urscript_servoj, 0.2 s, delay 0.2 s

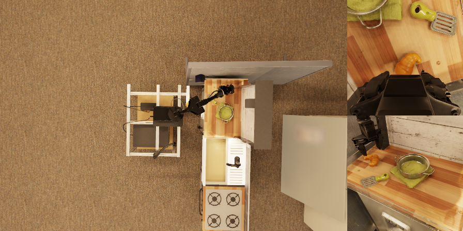R joints 27 22 9 3 59 136, 321 161 54, -1 1 -100, -94 35 1, 49. Camera 20 47 2026, -2 -3 -100, 100 2 -2
servoj([0.4782, 0.3915, 0.1654, 0.0523, 1.0296, 2.3819])
rq_move(3)

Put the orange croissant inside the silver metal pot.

servoj([0.4880, 0.4095, 0.1890, 0.0427, 0.9758, 2.4489])
rq_move(1)
